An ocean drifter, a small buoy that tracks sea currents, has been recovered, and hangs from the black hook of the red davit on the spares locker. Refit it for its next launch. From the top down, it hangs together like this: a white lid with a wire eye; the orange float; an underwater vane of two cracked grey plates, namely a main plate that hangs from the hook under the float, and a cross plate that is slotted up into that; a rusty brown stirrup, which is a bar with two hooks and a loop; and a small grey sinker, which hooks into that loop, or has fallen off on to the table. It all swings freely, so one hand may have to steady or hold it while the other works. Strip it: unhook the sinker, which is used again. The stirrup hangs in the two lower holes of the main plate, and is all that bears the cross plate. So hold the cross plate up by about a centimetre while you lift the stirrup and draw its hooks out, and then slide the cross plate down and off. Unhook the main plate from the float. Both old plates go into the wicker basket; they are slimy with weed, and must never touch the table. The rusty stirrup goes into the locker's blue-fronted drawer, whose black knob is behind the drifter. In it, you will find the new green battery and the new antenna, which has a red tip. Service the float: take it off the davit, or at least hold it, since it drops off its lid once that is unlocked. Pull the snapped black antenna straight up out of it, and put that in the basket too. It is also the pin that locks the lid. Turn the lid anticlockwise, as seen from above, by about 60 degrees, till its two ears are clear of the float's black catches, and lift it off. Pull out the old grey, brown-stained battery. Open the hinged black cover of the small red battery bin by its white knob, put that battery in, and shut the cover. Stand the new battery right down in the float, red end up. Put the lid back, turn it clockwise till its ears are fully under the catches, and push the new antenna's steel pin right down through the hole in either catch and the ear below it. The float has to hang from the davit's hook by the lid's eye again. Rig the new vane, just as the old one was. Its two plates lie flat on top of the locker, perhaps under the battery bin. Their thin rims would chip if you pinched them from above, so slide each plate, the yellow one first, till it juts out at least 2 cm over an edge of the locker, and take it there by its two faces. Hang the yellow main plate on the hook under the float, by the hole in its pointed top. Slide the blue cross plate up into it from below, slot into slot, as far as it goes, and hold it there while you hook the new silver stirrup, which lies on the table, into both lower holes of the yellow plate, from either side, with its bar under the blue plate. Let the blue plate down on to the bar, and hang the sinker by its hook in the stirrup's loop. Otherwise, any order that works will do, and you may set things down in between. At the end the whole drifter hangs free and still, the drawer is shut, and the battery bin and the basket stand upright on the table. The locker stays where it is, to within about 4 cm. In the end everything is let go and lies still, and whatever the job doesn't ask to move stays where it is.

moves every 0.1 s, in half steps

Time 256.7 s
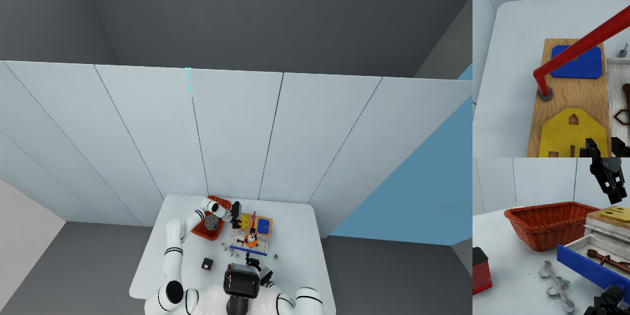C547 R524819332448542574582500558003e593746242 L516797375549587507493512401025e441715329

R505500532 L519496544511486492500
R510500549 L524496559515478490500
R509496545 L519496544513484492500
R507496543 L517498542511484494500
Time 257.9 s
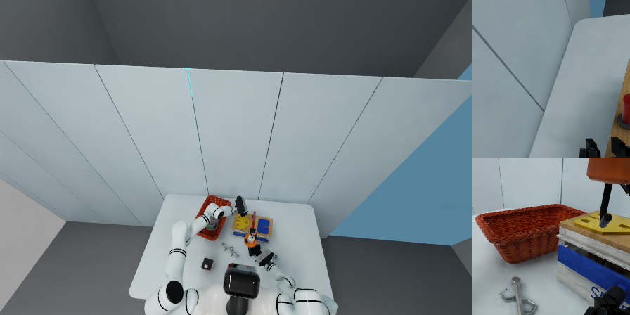C547 R528820354447542574581501558002e596748260 L527794400553574541526532409025e446719328

R508496525
R512492502
R518490483
R520494475
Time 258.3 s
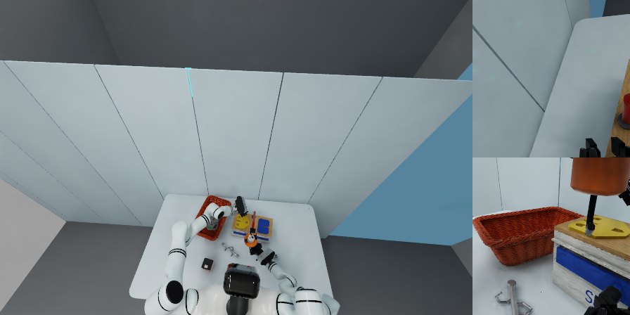C547 R530818354447542574582500558002e597748261 L527794400553574541526532409025e446719328

R517498477
R511496482
R510496484
R508498485
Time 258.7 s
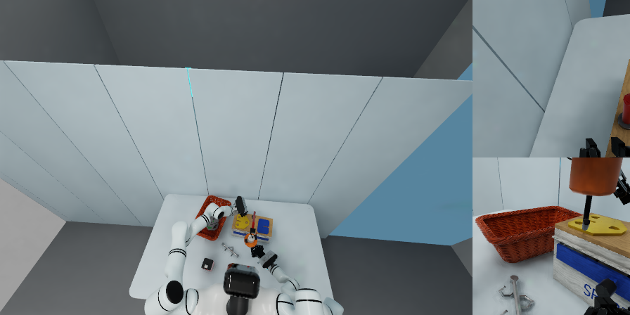C547 R532817350447542574582500558002e599746257 L527794400553574541526532409025e446719328

R508498487
R508498487
R508498487
R505500491
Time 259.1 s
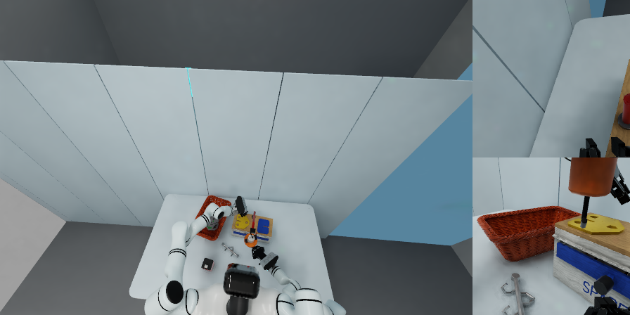C547 R533817348447542574582500558002e600745256 L527794400553574541526532409025e446719328

R503500495
hold
hold
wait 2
R524484508500500498522 L501518504
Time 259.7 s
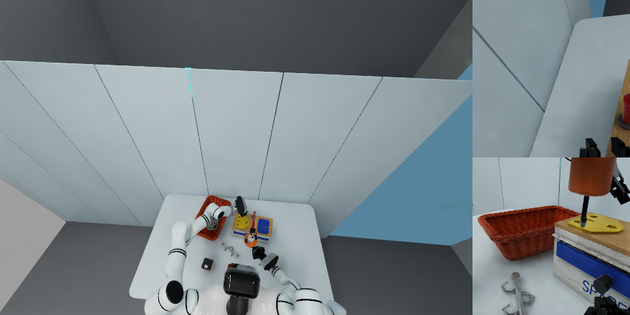C547 R534816348447542574581500558006e601744256 L526795400553574541525533409025e447719328

R546470521500500500522 L499536508
R564462530500500500515 L503546506
R546472523 L509530503
R544470521 L508516499
